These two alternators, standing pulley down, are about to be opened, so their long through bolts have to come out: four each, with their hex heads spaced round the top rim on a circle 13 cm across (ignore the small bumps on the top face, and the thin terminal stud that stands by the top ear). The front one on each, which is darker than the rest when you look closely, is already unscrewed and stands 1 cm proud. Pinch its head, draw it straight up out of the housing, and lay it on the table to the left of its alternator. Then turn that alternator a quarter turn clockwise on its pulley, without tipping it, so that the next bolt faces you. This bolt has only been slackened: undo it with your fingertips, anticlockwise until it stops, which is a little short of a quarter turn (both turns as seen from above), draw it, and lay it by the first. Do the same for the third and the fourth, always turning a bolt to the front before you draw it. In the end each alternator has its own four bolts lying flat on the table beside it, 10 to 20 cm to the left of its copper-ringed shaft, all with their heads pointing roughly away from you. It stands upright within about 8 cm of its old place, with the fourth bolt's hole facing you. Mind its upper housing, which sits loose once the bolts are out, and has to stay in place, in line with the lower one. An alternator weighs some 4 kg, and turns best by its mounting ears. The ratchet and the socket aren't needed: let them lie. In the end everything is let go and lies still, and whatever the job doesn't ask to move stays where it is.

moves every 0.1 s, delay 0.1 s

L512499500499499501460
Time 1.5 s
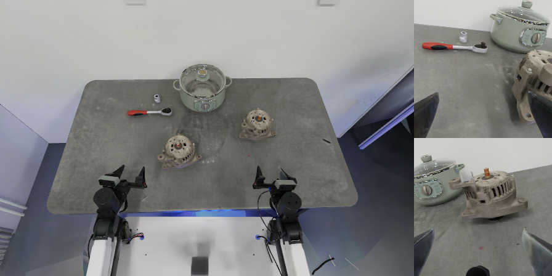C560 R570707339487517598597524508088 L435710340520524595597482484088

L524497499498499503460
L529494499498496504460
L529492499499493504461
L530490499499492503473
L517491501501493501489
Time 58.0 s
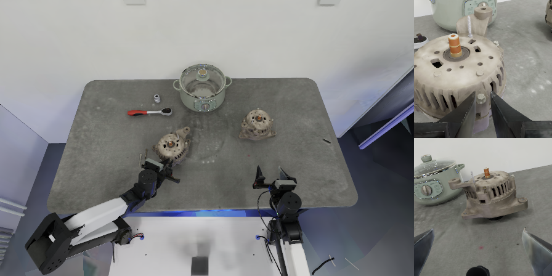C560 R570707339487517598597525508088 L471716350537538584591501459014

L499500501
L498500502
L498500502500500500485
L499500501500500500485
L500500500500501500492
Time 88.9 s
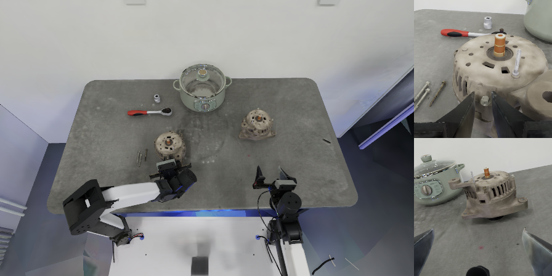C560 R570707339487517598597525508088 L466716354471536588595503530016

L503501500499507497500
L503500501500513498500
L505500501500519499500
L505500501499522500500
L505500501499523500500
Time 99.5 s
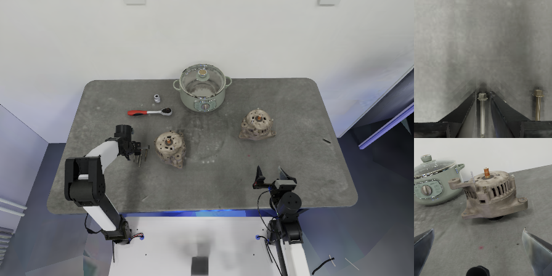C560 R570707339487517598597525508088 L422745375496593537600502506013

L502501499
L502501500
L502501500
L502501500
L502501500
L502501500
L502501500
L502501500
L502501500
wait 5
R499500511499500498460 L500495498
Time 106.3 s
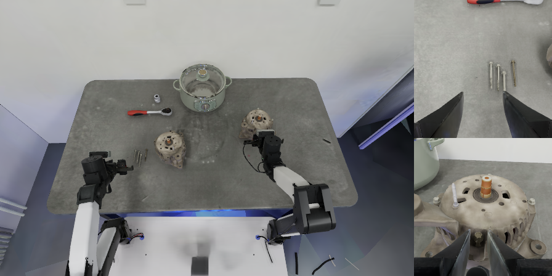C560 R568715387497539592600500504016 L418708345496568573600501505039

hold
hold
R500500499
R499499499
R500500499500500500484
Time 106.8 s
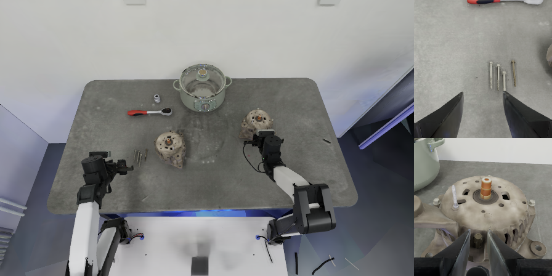C560 R568714387496538592600500504016 L418708345496568573600501505039

R500500499500500500484
R500500500500500500492
R500500500500500500492
R500500499500500500492
R500497499
R500494500
R500488500
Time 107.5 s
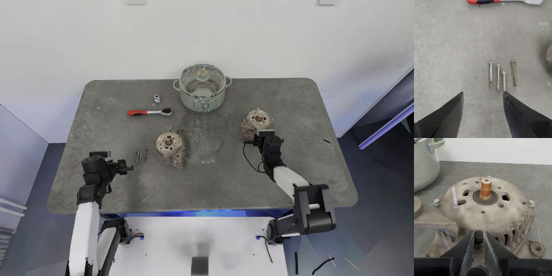C560 R568713387496538592600500504008 L418708345496568573600501505039

R500482500
R500477499
R499475499
R499475499
R499476498
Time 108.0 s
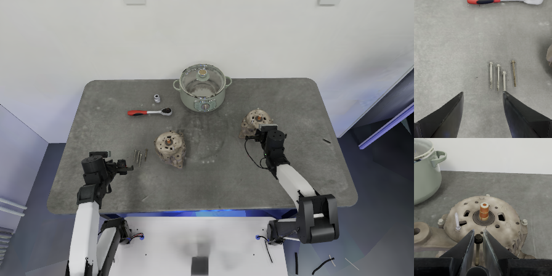C560 R568702388496537593600500504008 L418708345496568573600501505039

R500486498
R499496498
R499502499
hold
hold
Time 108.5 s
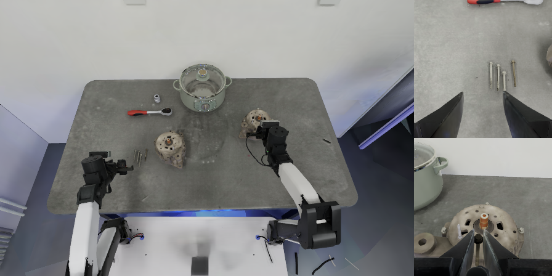C560 R568699387496538592600500504008 L418708345496568573600501505039

hold
R497494494496501499492
R495489488492503499492
R483491485487505497492
R473499485483507496493
R476505487485506496492
R479511492486506494492
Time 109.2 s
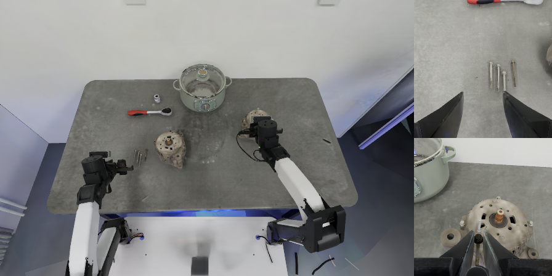C560 R558694382502553585600496501008 L418708345496568574600501505039

R475515497487506493492
R470516498487505493493
R473519501487506492492
R474520504488506491493
R475523505488505491492
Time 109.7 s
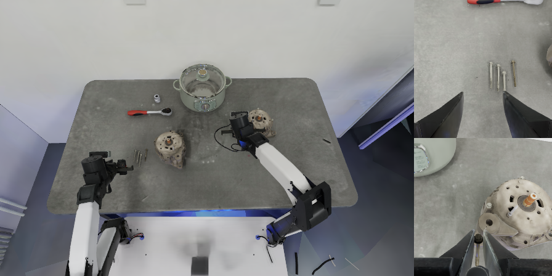C560 R543701384513568572599484498008 L418708345496568574600501505039

R477524506488505491492
R480526509488506492492
R480528509488506491493
R489519505492504494493
R492520506492503495492
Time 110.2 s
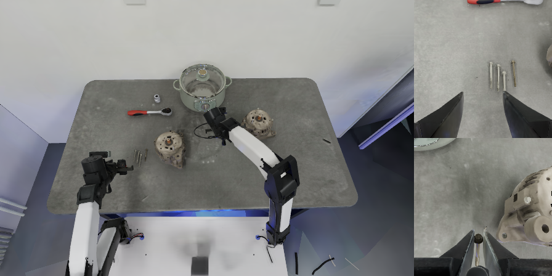C560 R531713388525578558596472497008 L418708345496568574600501505039

R491522512492504496492
R488532515489504496492
R493525507491503497493
R497524509491502502492
R497527514491502507493
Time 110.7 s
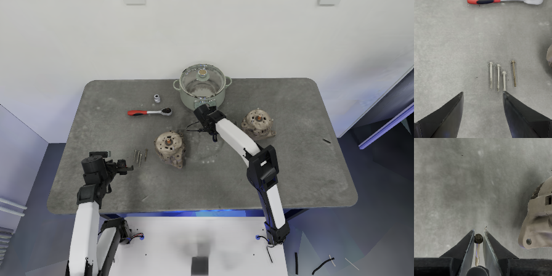C560 R525722394528584547595470498008 L418708345496568574600501505039

R497532516490502508492
R498528511491499512492
R499521509493497517493
R500516511496497518492
R499512511498497516493
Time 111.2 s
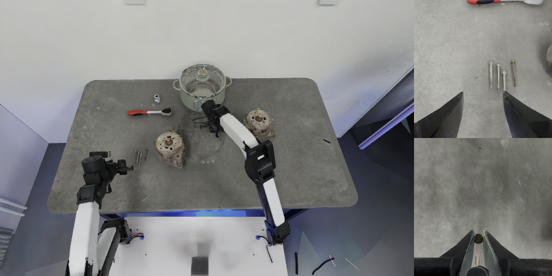C560 R525734401508593536600492501008 L418708345496568574600501505039

R497513510500498509493
R498514510500499503493
R499514508
R501518504
R502520502
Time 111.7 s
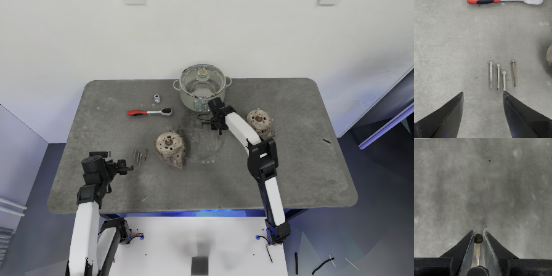C560 R524737405499592538600500503008 L418708345496568574600501505039

R503521501
R503521500497500499492
R503521498497500499492
R503522497497500499492
R503522496496500498492
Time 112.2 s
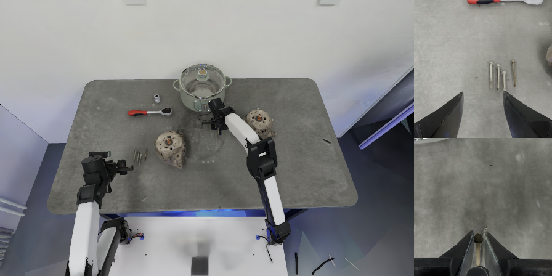C560 R523739408498592540600501503008 L418708345496568574600501505039

R504520495496500498492
R504518494495500498492
R504516493495500498514
R504516493495500498505
R504514493496500498500
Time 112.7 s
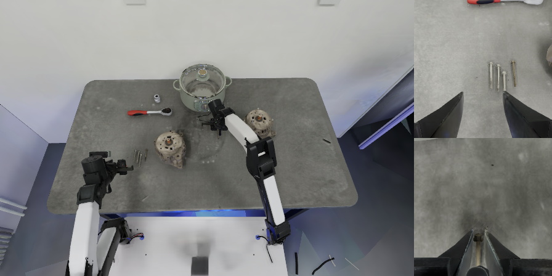C560 R524743407498593538600501503016 L418708345496568574600501505039

R503506497
R503504498
R502503499
R502504499
R503504498
R503503498
R502503499
R502502499
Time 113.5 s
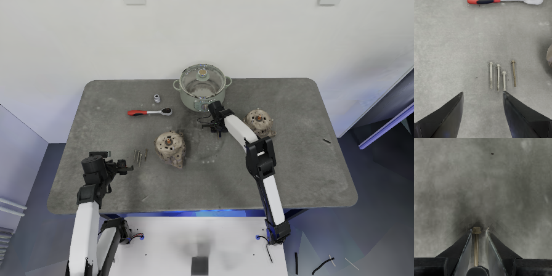C560 R524744406499593537600500503013 L418708345496568574600501505039

R502502499
R502503499
R502503499
R502503499
R502502499
R503503499
R502503499
R502502499
R502502499
R502496497
R502489496
R503483496498496495500
R503481497498491492500
R508480499497486489500
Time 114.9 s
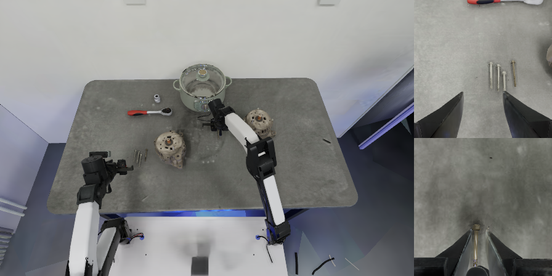C560 R524738406500593537600497508013 L418708345496568574600501505039

R513482501496483487500
R525473506497483488500
R533465509499483490500
R541461510500485495500
R542463508501487499500
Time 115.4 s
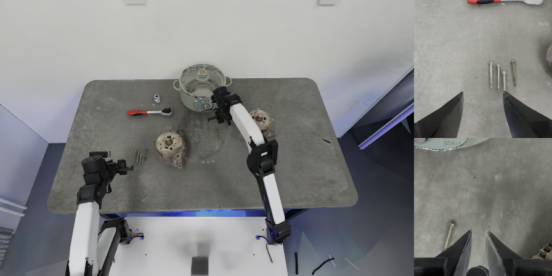C560 R535722411503593537594484532013 L418708345496568574600501505039

R544465505502489503500
R545464505505490505500
R540473503505492506494
R535482502505494506494
R531486500505494507500
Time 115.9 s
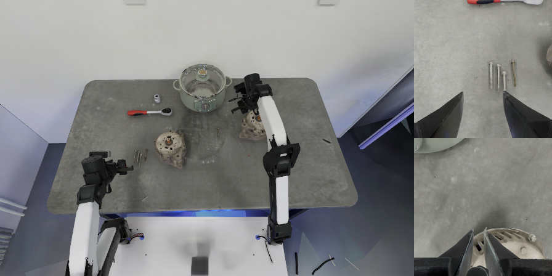C560 R556708413492590543590488541005 L418708345496568574600501505039

R518491500504496505500
R520492500505497505495
R524494498505496506495
R535491498506496508500
R523492499505497505500
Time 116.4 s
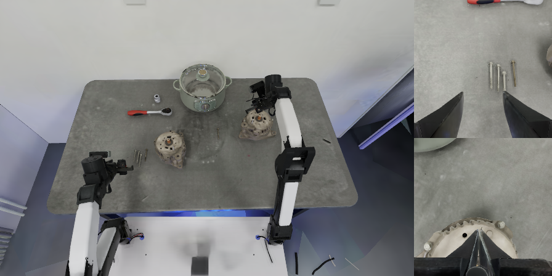C560 R570704412483586549589493544000 L418708345496568574600501505039

R519498497505496505500
R522503494506495507500
R535502493507497508500
R524499497506498505500
R517504496506496505500
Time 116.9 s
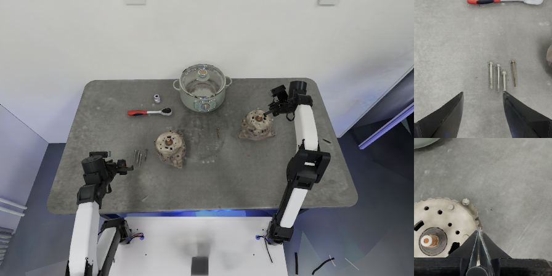C560 R584705410475580555589497546000 L418708345496568574600501505039

R518511492506494507500
R530515490507495508500
R520508495506497505500
R510512496507496504500
R507520494508494505500
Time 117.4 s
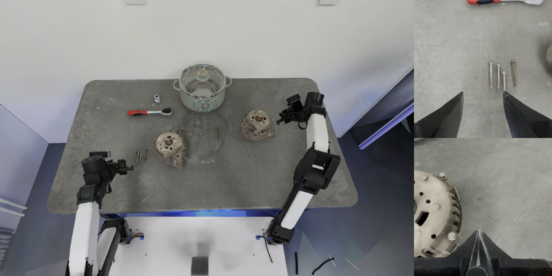C560 R593711406465573560586500550000 L418708345496568574600501505039

R516529492507495506500
R508531497507495506500
R496530501507494505500
R490527502506494504500
R492521503505496503500
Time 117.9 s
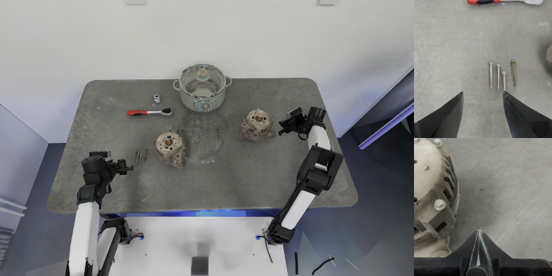C560 R596725404457564563583501556000 L418708345496568574600501505039

R495513502503497502500
R493510502502498502500
R491509502502498503500
R490511502501498503500
R491509501500498503500
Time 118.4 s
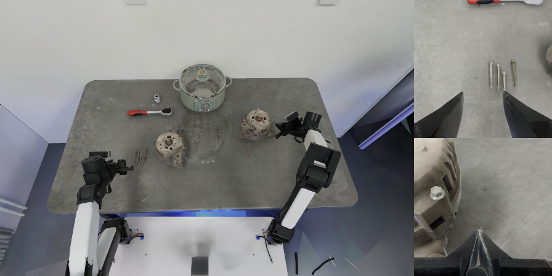C560 R594730406454561565582500558000 L418708345496568574600501505039

R492508501
R492508500
R492509500500499502500
R492508500
R495505500
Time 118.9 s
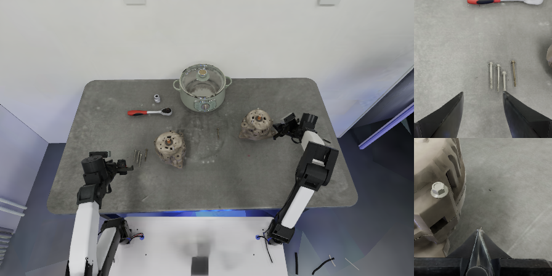C560 R591733407453560565581499559000 L418708345496568574600501505039

R497503499
R498503499
R498503498
R498502498
R497502499
R497502498
R498502498
R498502498
R498502498
R498502498
R498502498
R498501499
R498501499
R499501499
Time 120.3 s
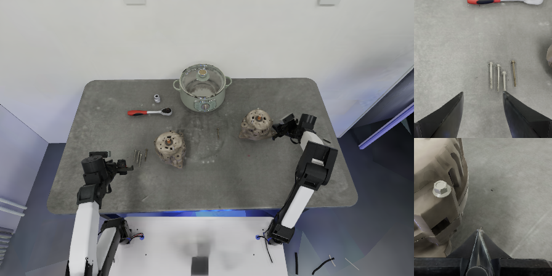C560 R591734407453560565581500559000 L418708345496568574600501505039

R499501499
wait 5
R499501496
R498501492
R497500485500501501500
R495498482501502501500
R492497479501503501500
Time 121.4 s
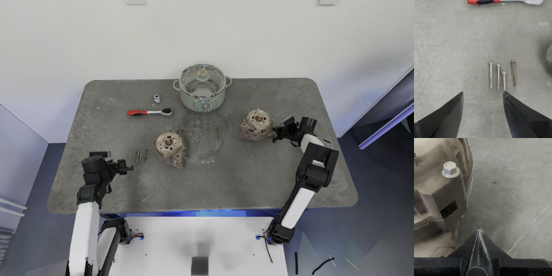C560 R592735402455560566583500556000 L418708345496568574600501505039

R489497476500503502500
R484497473500505503500
R481498472500507503500
R478498473500511502500
R476497475500513502500
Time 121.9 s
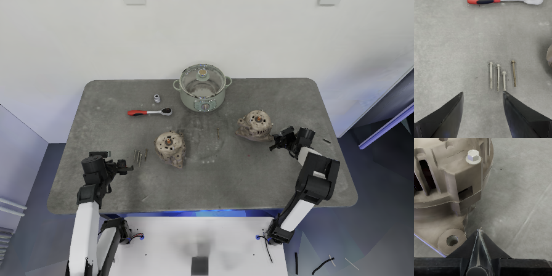C560 R589734390466560572590498544000 L418708345496568574600501505039

R472498477500513503500
R469498479500512503500
R466498482500513503500
R465498485500513503500
R464497489501513503500
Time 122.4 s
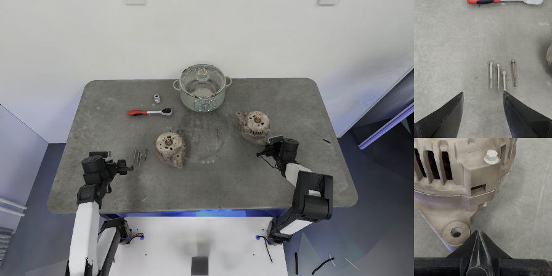C560 R577734380485561578598498520000 L418708345496568574600501505039

R465497492501514503500
R465497496501514502500
R465496499501515502500
R468496502502514502500
R471496504502512503500
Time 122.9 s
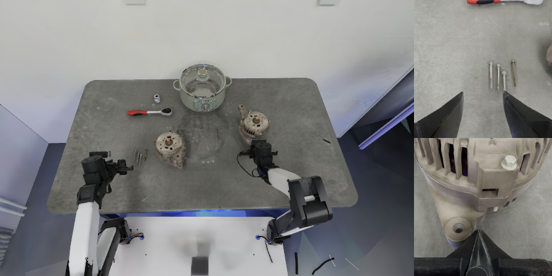C560 R563735378506561579600497495000 L418708345496568574600501505039

R478495506502509503500
R483493506502507503500
R501491502503504502500
R515489498503501502500
R522474487507507499514
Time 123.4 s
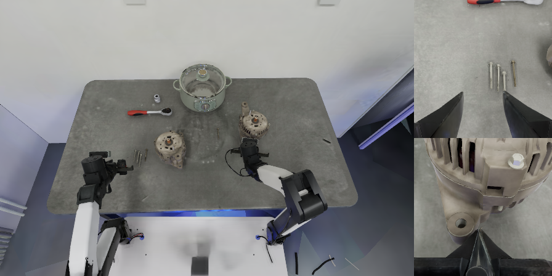C560 R561734378511561578599500486000 L418708345496568574600501505039

R522461477511513496506
R513447489515517495513
R507441504516518495509
R501452516514517496507
R499466519512515496500
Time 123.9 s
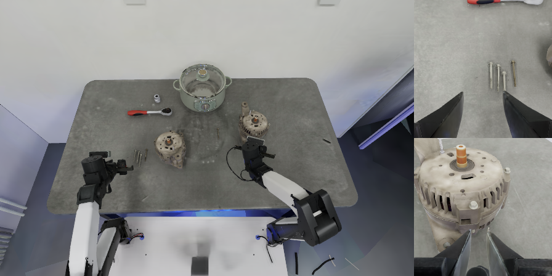C560 R564713376530544585594499467015 L418708345496568574600501505039

R501484511506510497500
R503489504504505499500
R504492501503503500500
R504493500502503500500
R504493500503503500500
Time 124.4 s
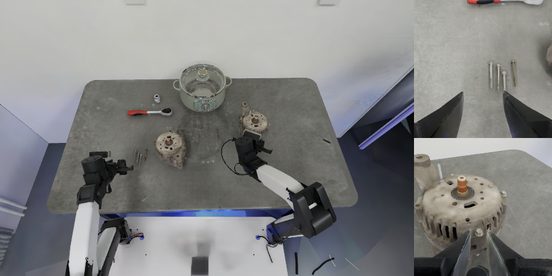C560 R563711379536540584592499461015 L418708345496568574600501505039

R504493500502502499500
R503493501502502499500
R503494500502502499500
R503494500502502499500
R504494500502502499500
R504494500502502499500
R503494500502502499500
R503494500502502499500
R504497502502503499500
R505500504502503499500
R506502506502503499500
R506502507503503500500
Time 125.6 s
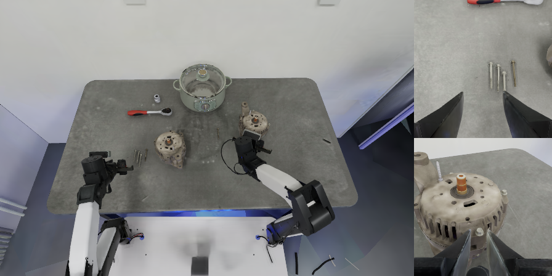C560 R563713380538540584591499459015 L418708345496568574600501505039

R506502506502503499500
R505501505502502499500
R504501504
R504501504
R504501504
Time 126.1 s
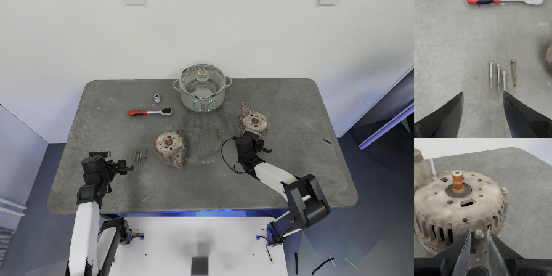C560 R565716382539539583591499458015 L418708345496568574600501505039

R504500504
R503500502
R503500500
R502500499
R502500499
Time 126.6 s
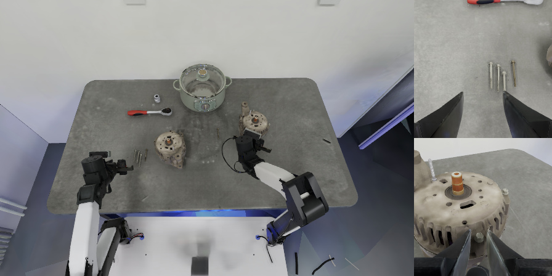C560 R565716383539538584591500458015 L418708345496568574600501505039

R503500499
R503500499
R502500499
R503500499
R503500499
R503500499
R503500499
R503500499
R502500499
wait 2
R501500500500502500500
R500500500
R500500500500502500484
R500500500500501500484
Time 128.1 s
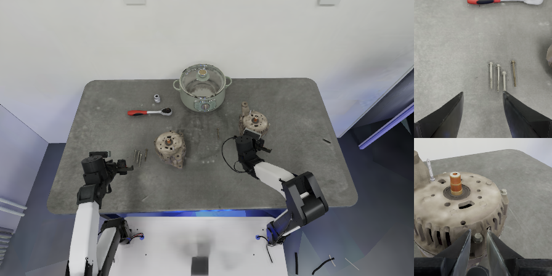C560 R565716383540538583590499457008 L418708345496568574600501505039

R499500500500500500492
R499500500500500500492
R500500500500500500492
R499501500500494500492
R499500500500488500492
R499500501500483500492
R498500501499480499492
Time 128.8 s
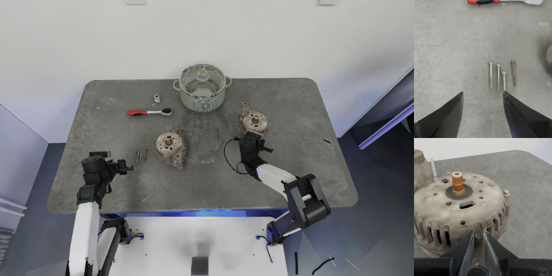C560 R566716383530538588595501467008 L418708345496568574600501505039

R498500500500478499492
R498500500500478499492
R498500500500478499492
R498501500500478499492
R498501499500478499492
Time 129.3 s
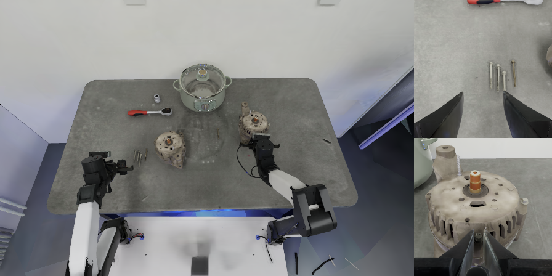C560 R565716384498538593600501502008 L418708345496568574600501505039

R498500499500479499492
R498501499500479499492
R498501499499479499492
R498501499499478499492
R498501499500478499492
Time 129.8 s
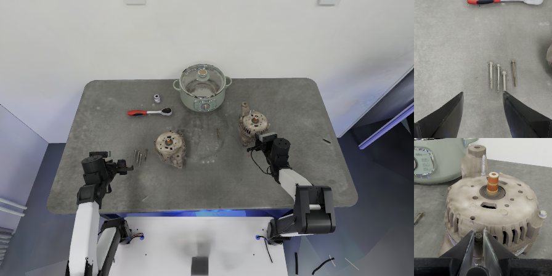C560 R565716384467538587594501535008 L418708345496568574600501505039

R498501498500479499492
R498501498500479499492
R498501499499479499492
R499501499499479500492
R499501498499479500492
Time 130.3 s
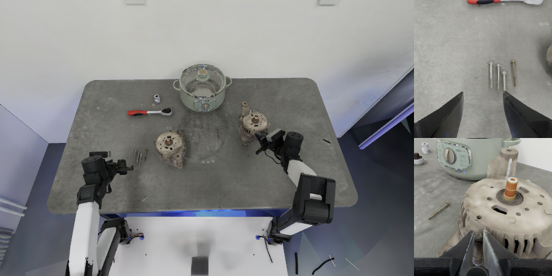C560 R565716384440537571576501564008 L418708345496568574600501505039

R499501498500479500492
R499501499500482499492
R499502499500486499492
R499499499500493499492
R499497500
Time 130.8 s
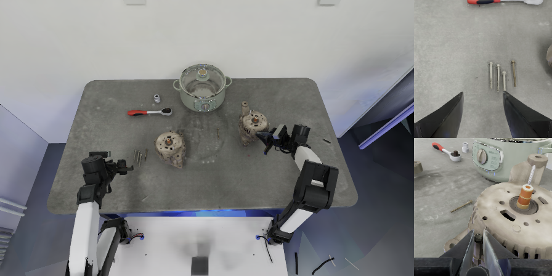C560 R564716383424537553558501582008 L418708345496568574600501505039

R500491500
R500485500
R500479500
R499477500
R499473501
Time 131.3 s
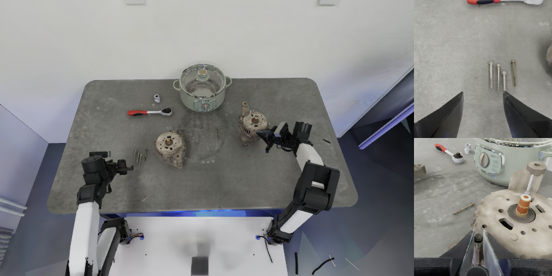C560 R565710383424538553558502581008 L418708345496568574600501505039

R499471501
R499471501
R499472500
R499481500
R499490500
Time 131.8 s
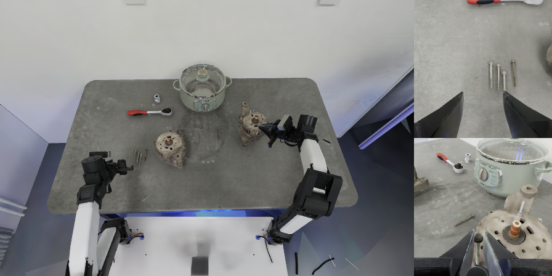C560 R565699383424538553558502581008 L418708345496568574600501505039

R499496500
R499496501
R499495501
R499495501
R499495501
R499495501
R499495501
R499496501
R499497501
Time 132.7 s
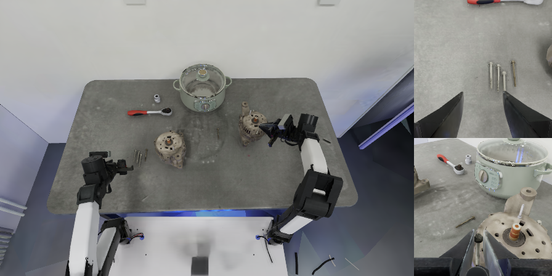C560 R565699383424538553558502581008 L418708345496568574600501505039

R500498501
hold
hold
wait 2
R499497497497502499492
R498495494494505497492
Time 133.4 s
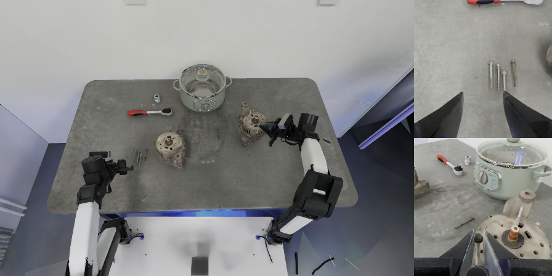C560 R564698383424538553558502581008 L418708345496568574600501505039

R491496493490510495492
R485499492487513494492
R478507495485515494492
R475515498484517493492
R473520502485517493492
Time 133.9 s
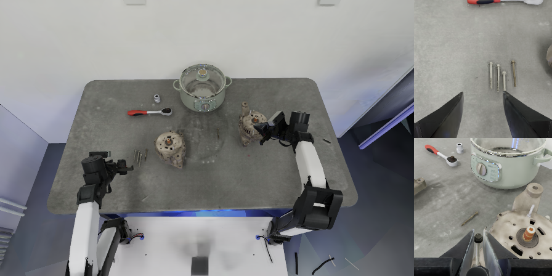C560 R555697380438554556571509570008 L418708345496568574600501505039

R473521505487518493492
R483516505492513495492
R483518507492513495492
R479521510491514495492
R479518509492512495492
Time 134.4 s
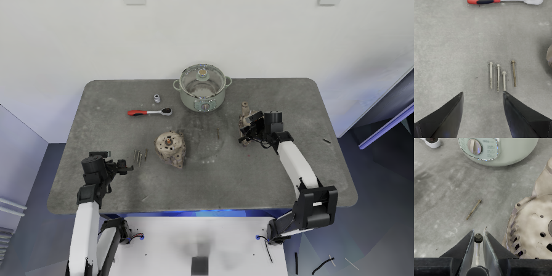C560 R542706382454569556584512554008 L418708345496568574600501505039

R482517511493513495492
R480520513492514494492
R480521511492512495492
R483522512492513495492
R482523515492514494492
